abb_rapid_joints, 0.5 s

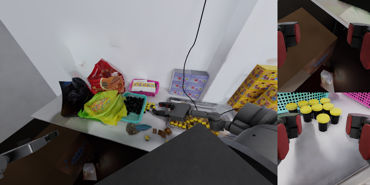R joints 79 -51 78 80 -58 19 -93, 616 -463 48, 82 36 -45, 40 -92 0, 106. L joints -101 -115 92 -123 23 85 8, 707 428 104, 73 3 -68, 2 -100 -1, 106. Torso joints 559. Base. Head -27 38. Camera 127 -28 756, 70 -34 -63, -45 -89 -2
T_ROB_R: MoveAbsJ [79.3,-50.6,78.3,79.9,-57.6,19.0,-92.8], vmax, fine, tool0;
T_ROB_R: g_MoveTo 105.9;
T_ROB_L: MoveAbsJ [-100.7,-115.2,92.5,-123.3,23.5,85.0,8.2], vmax, fine, tool0;
T_ROB_L: g_MoveTo 106.0;
Set_torso [559.1];
Set_base [0.0,0.0,0.0];
Set_head [-27.0,38.0];

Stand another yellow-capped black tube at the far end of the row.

T_ROB_R: MoveAbsJ [83.9,-51.9,75.6,76.1,-57.9,19.1,-93.1], vmax, fine, tool0;
T_ROB_R: g_MoveTo 70.5;
Set_head [-26.9,37.9];
